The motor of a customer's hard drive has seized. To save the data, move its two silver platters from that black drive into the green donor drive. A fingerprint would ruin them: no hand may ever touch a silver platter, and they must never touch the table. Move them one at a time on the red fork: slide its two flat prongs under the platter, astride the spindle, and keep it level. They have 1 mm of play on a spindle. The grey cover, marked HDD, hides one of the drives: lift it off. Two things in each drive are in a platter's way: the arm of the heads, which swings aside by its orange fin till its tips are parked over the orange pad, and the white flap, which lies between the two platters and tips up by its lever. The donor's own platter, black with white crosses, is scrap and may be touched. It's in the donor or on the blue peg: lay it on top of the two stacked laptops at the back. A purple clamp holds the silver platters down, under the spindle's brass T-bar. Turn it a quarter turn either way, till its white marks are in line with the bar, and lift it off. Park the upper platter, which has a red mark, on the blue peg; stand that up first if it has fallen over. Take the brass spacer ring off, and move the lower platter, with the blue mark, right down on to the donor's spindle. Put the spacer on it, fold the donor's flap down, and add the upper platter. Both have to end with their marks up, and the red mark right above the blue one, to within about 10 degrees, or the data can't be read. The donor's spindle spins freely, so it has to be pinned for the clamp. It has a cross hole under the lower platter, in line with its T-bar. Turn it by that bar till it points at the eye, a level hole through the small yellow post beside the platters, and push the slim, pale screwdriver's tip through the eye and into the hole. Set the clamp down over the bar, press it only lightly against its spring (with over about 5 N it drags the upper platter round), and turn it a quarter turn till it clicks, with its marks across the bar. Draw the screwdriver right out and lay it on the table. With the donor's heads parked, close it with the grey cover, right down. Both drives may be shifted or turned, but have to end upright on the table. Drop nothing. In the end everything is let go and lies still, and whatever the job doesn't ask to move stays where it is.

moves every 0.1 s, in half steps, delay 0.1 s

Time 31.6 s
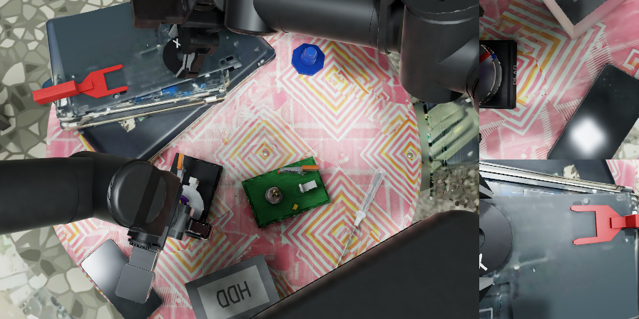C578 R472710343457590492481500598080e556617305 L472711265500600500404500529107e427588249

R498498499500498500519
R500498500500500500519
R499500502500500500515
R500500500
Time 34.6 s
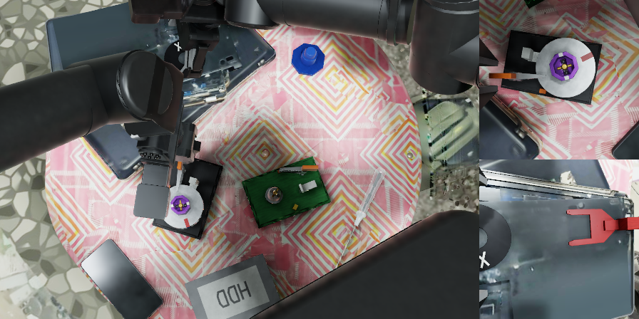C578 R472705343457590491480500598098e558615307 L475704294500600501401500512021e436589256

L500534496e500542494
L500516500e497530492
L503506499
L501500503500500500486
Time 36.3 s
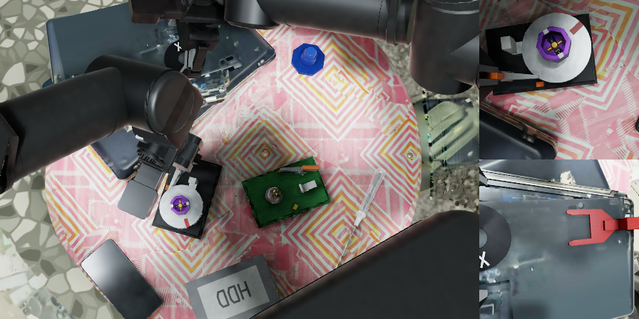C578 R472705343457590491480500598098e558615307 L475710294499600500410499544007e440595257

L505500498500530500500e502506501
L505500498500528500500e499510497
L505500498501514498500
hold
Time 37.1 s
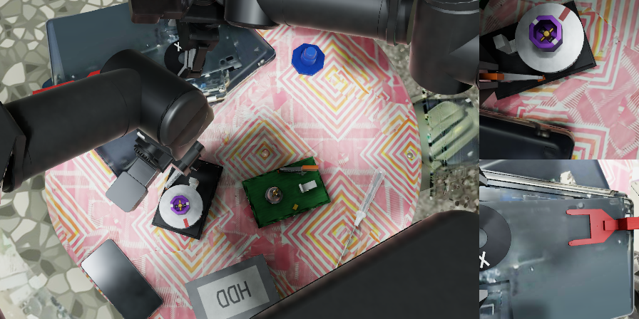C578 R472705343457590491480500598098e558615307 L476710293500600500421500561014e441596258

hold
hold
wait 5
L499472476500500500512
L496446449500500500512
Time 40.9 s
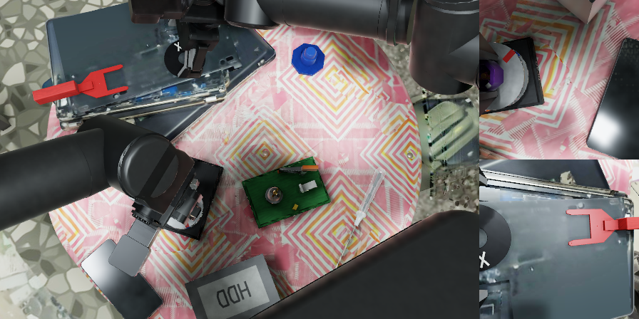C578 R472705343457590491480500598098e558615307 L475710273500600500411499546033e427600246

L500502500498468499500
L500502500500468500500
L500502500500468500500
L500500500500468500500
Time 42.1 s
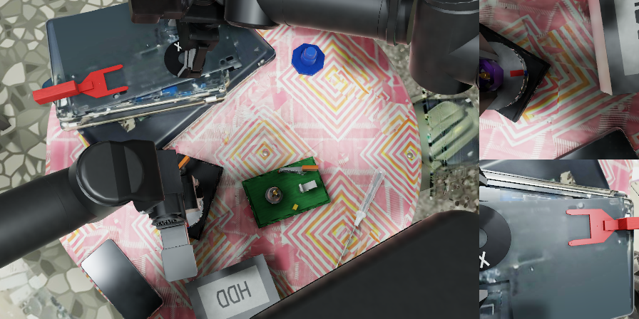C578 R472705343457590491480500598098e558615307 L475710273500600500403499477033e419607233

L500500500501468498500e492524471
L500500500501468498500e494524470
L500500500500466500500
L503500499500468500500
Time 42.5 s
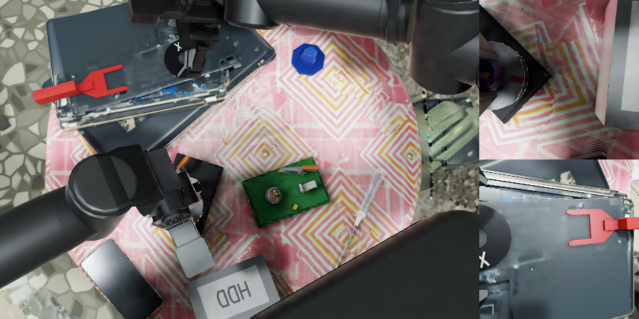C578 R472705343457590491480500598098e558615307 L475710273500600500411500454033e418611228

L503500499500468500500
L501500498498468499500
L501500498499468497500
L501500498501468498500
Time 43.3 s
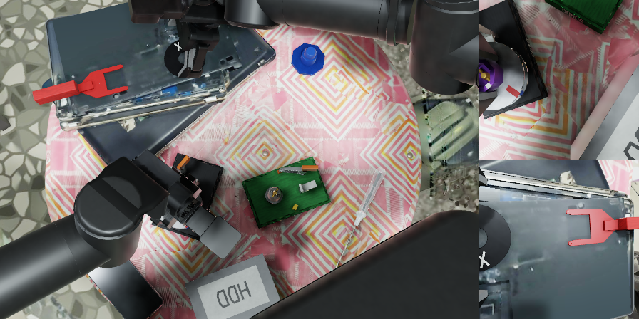C578 R472705343457590491480500598098e558615307 L475710273500600500437500422033e418617222

hold
L500494500500500500507
L500488500
L500486500
L499484502
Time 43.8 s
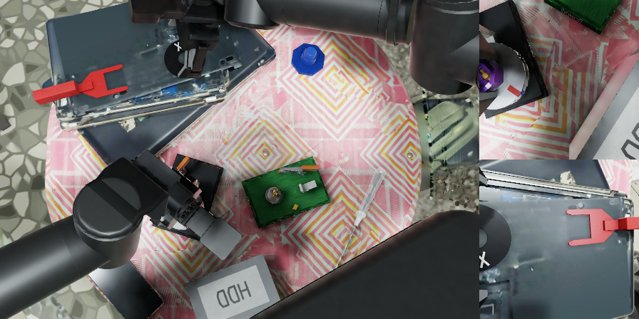C578 R472705343457590491480500598098e558615307 L475709273500600500437500422033e417616222

L499474502
L498466506
L497476507
L498490506
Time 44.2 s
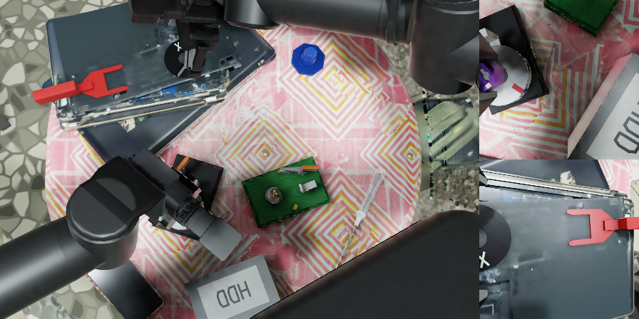C578 R472705343457590491480500598098e558615307 L475705272500600500437500423033e416615221

L499498504
L499498504
L497498503
L497498503
L499498504
L499498504
L499498504
L499498504
L499498504
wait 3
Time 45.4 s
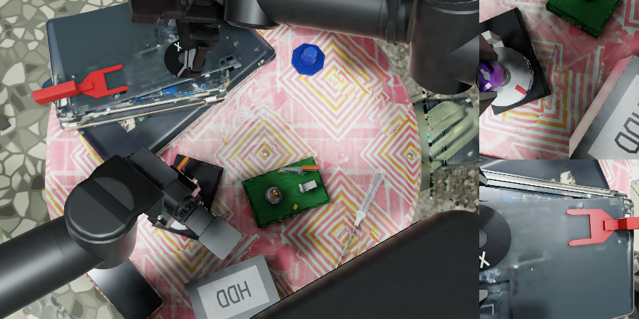C578 R472705343457590491480500598098e558615307 L475704273500600500437500422033e415614220

hold
L452486496
L404470493
L390498496
L406534498
L431566490
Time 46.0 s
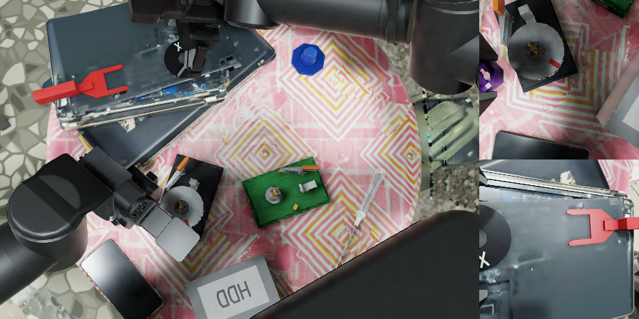C578 R472705343457590491480500598098e558615307 L459703272500600501437501423033e410608214

L450578491
L470578488
L476570489
L488550491
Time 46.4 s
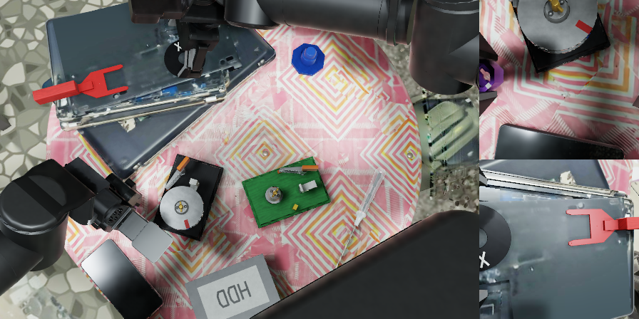C578 R472705343457590491480500598098e558615307 L449717272500600501437501422033e411611213

L497534490
L502518494e506514496
L502508494
L501502496498500499517
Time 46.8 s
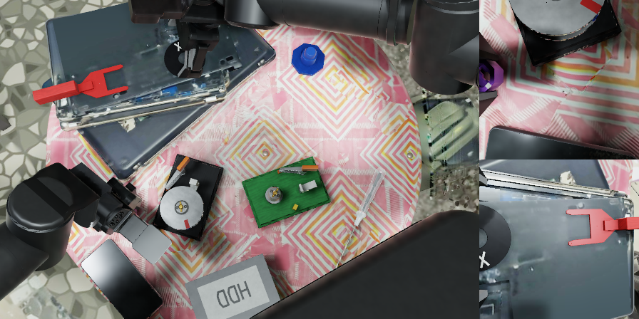C578 R472705343457590491480500598098e558615307 L448722271500600500437500422033e413614214

L500502496498500499517
L500502496500500500513
L500502496
L501502496
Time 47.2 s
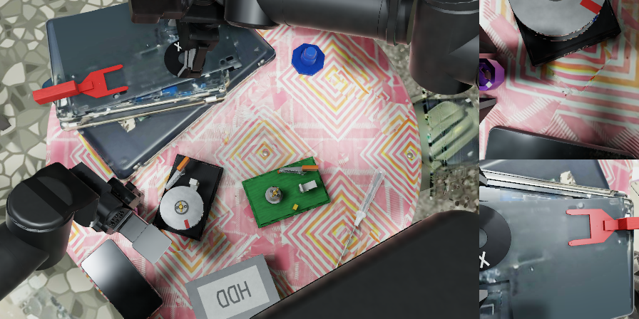C578 R472705343457590491480500598098e558615307 L448722271500600500437500422049e413614214

L501502496
L501502496
L501502496
L501502496
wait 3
R544490524 L496464509
R590482545 L490428520
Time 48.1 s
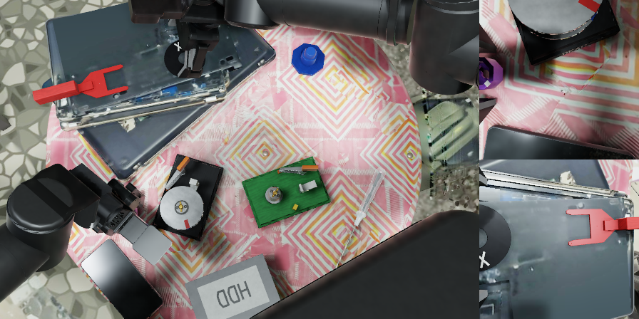C578 R473705343457590491480500598098e560615307 L448722270500600500437499422049e413613214

R573488543 L477408555
R521494512 L467408575
R492496493 L458416591504492501500
L457424595503484503500
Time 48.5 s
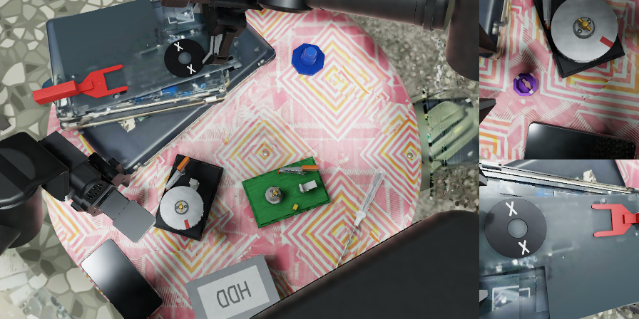C578 R483703349457590491480500598098e569614310 L444705280500600499438499422049e411607216

L456454597502464507500
L455478600503448510500
L457494595503442510500e536526552
L460498592503440508500e545530556
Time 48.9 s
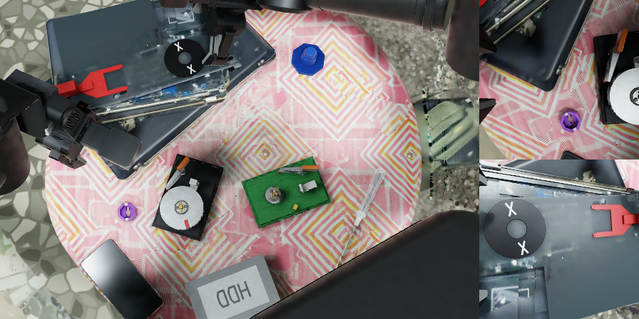C578 R483703349457590491480500598098e568614310 L434697300495600500464498407049e415606226

L464502587502440507500
L462500588502440507500
L461500590502440507500
L462500588501440509500
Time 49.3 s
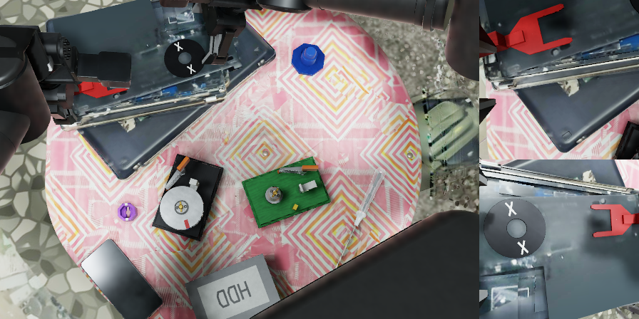C578 R483703349457590492480500598098e568613310 L425697319489599498507499400049e426610239

L478498552500464506500
L494494517501490503500
L494498500
hold
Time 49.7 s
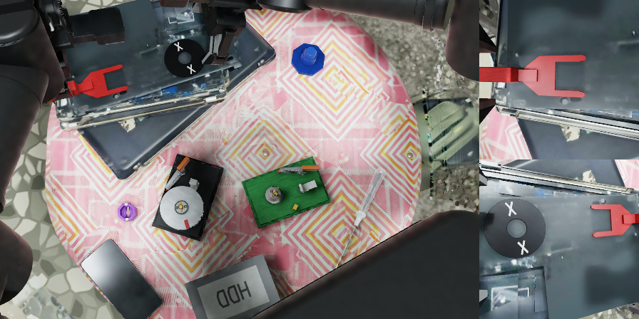C578 R483703349457590492480500598098e568613310 L422697327486599496528500404049e438611250

hold
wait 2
L499524504
L499550504
L503552497
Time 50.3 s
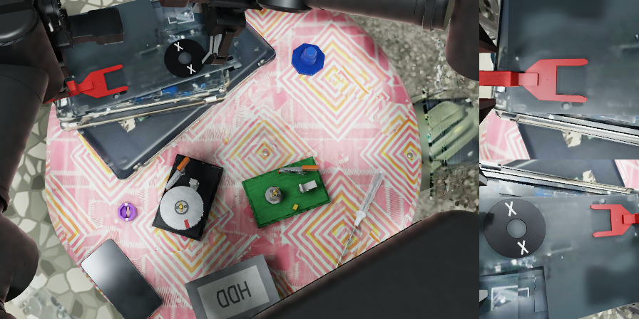C578 R483703349457590492480500598098e568613310 L421700328486599497528501404049e441612251

L500538494
L500518496
L501508496
L501502498498502499460
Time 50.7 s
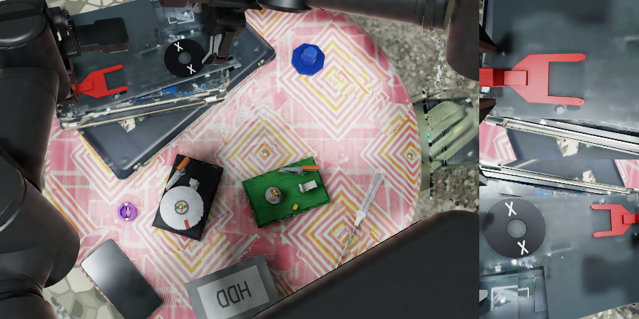C578 R483703349457590492480500598098e568613310 L421706328486599496528500404049e449614255

L503502499498502499460
L501502498500500500472
L500500500500500500490e493502497
L500500500500500500490
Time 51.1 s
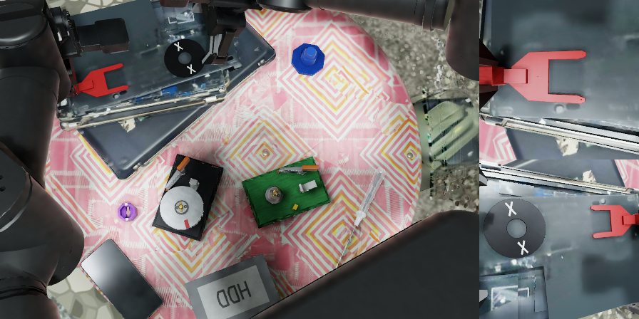C578 R483703349457590492480500598098e568613310 L421706328487599496528500404020e450614255

L502500501500500500490
hold
hold
hold
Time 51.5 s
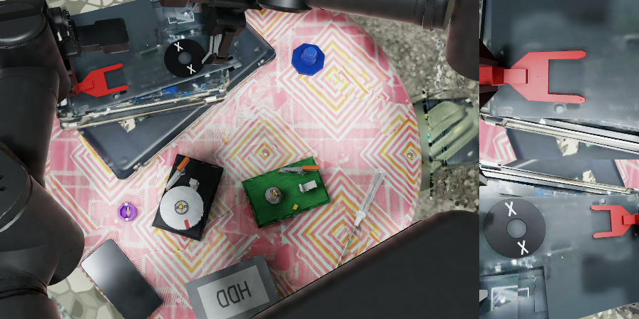C578 R483703349457590492480500598098e568613310 L422706328487599496528500404020e448614254

hold
L501482485501494496490
L503460471502486494490
L505468431507466488490e375504402
L515484405514450482490
L517502384512446479490
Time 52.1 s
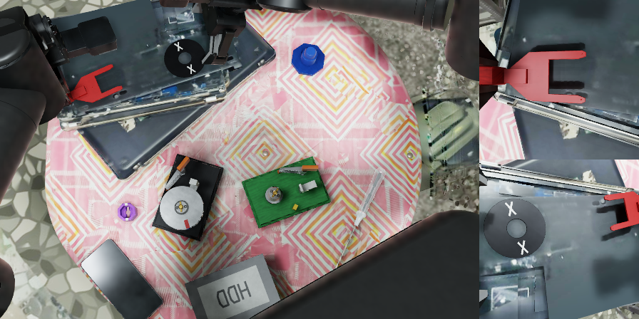C578 R483703349457590492480500598098e568613310 L421701318492600498547502411020e431615241

L516500386512446481490
L514506392508444486490
L514516392504442489490
L514532396498442495490
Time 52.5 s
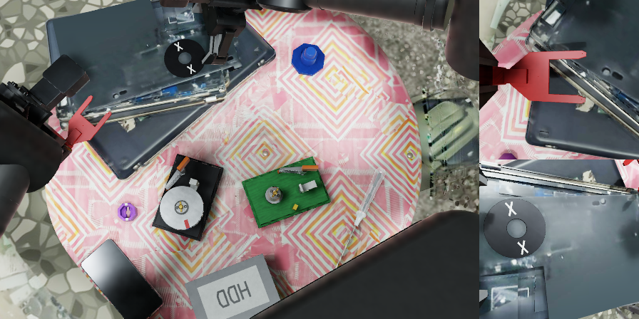C578 R483703349457590492480500598098e568613310 L422702294502600504579501439020e420622219

L510542397491442501490
L513542415490450498490
L515524456494472498490
L497516464491466507490e471460519
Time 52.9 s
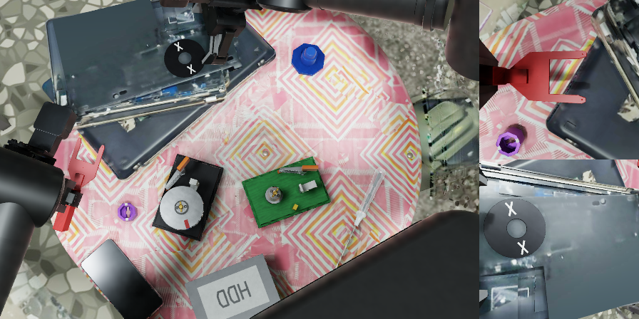C578 R483703349457590492480500598098e568613310 L425710276503600501595497470020e423631208

L494518476482454508490e484464547
L496530473474444507490e507484560
L497534486474444505490e523496569
L500538496475450503490e533504571
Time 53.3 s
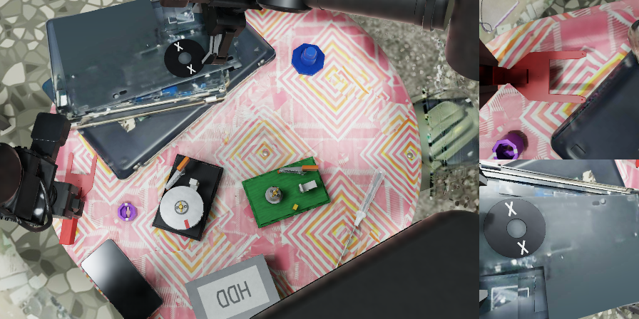C578 R483703349457590492480500598098e568613310 L425715271500600492600499492020e421627213

L498534499485472501490e522500549
L499524502496492500490
L497510503
L501504503
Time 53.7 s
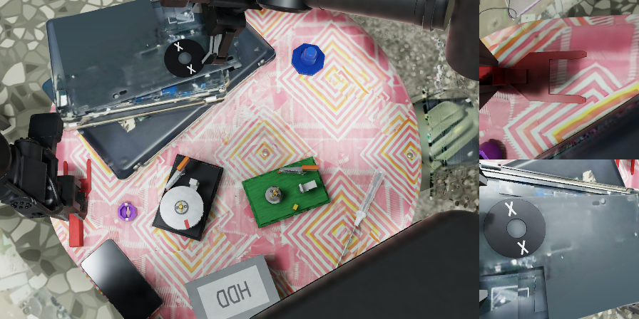C578 R483703349457590492480500598098e568613310 L424720270501599483600501509020e424627221

L502502501500500500527
L502502501501500498527
L501502503501500498520
L499502502500500500505
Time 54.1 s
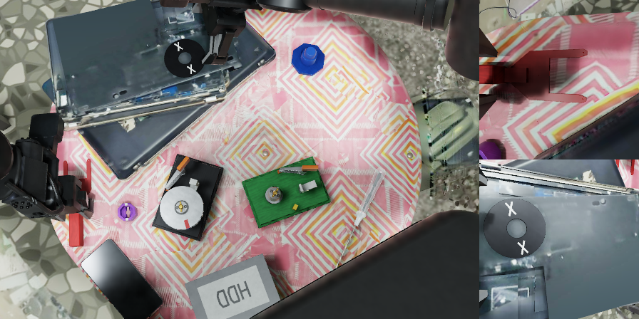C578 R483703349457590492480500598098e568613310 L424721270502599483600500509043e424627220

hold
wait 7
L502490494526500504500
L501482487552500505500
L498486465556500505500
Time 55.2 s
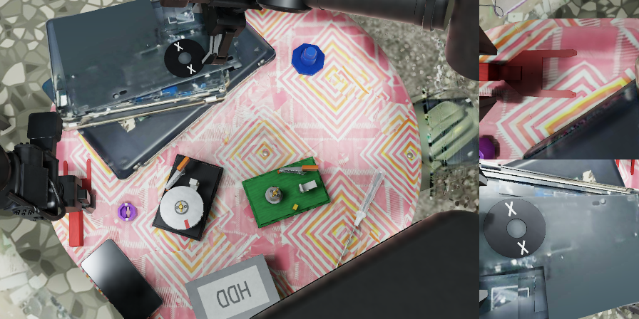C578 R483703349457590492480500598098e568613310 L424719272500600497600501510045e422627211

L507486471558502505500
L511492472559502503500
L510496469556502505500
L511502466554502504500
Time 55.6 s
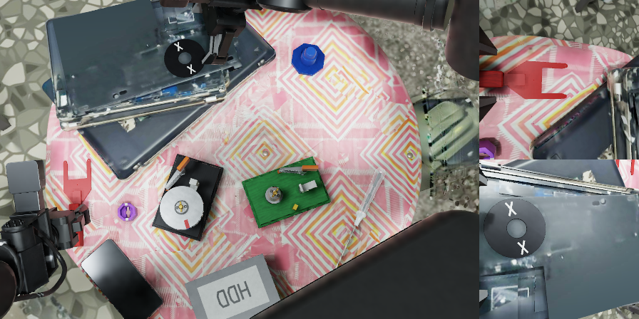C578 R483703349457590491480500598098e568613310 L423716270495590543599501510045e415621180

L511504466552502503500
L509512467525502501500
L506516474
hold
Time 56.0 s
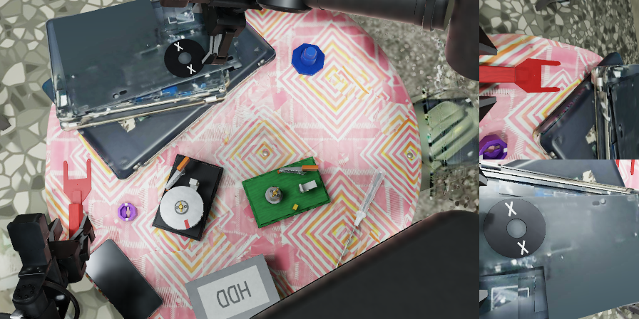C578 R483703349457590491480500598098e568613310 L425716266494574567600500509045e417617167

hold
hold
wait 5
L501514498
L501528498
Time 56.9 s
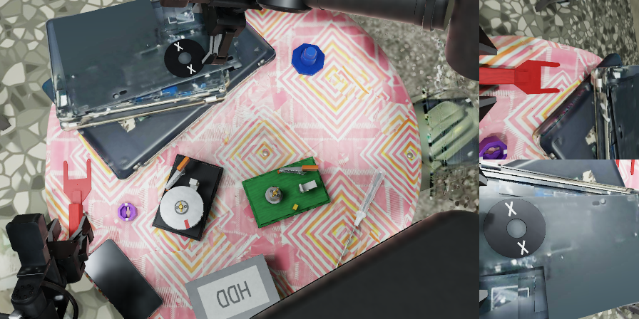C578 R483703349457590491480500598098e568613310 L424716266494574567600500509045e417617167

L503528497
L503520499
L502510501
L502504501
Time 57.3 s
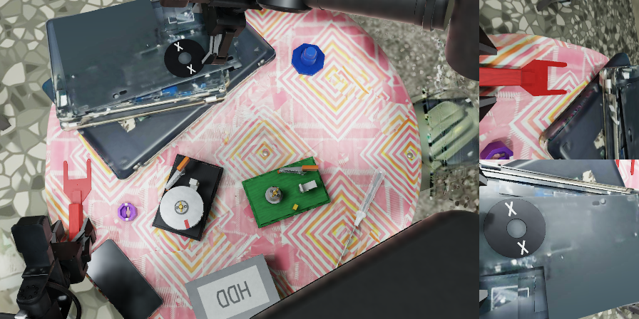C578 R483703349457590491480500598098e568613310 L424721266494574566600500509045e418620168

L502502501501498498465
L502502501501498498465
L503502499500500500475
L503502499500500500490
